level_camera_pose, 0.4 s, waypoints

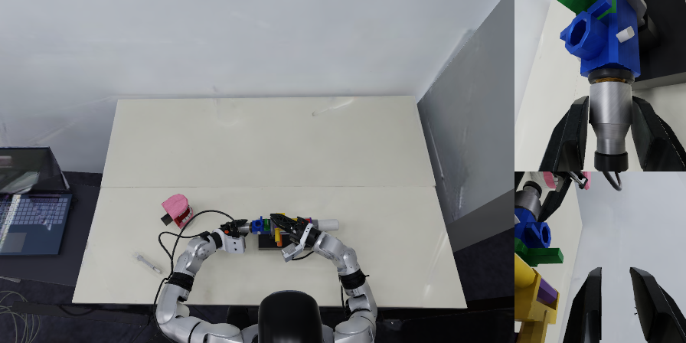R 36 940 332, -87 7 49, -9 -100 0, 22. L -49 1055 344, 74 45 50, 8 67 -74, 30. Camera 1138, -1 89 45, 100 1 0
R509735333413507549491400500022 L488764336574545550508567426030

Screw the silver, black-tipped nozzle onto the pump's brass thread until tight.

R509735333413507549491400499021 L488764336572526565510588453000
